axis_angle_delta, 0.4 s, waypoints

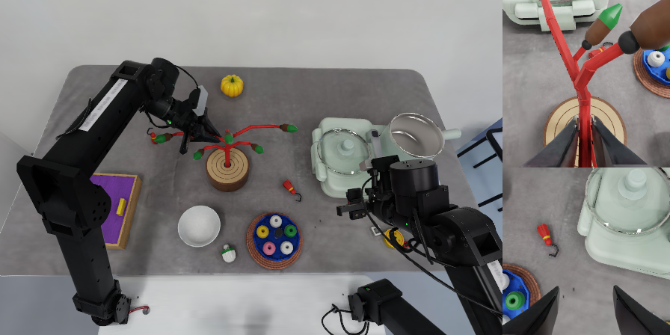R 222 -257 223, 56 11 -82, 19 -98 0, 42. L 386 69 197, -8 -73 -67, -99 10 1, 8. Camera 0 6 770, 46 -4 -89, -1 -100 4

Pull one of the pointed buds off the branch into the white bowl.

right position: 0.0 0.0 0.0; gripper: 4.2
left position: -0.1 0.0 -0.4; rotation: -0.65 0.75 -0.13 0.8; gripper: 0.0
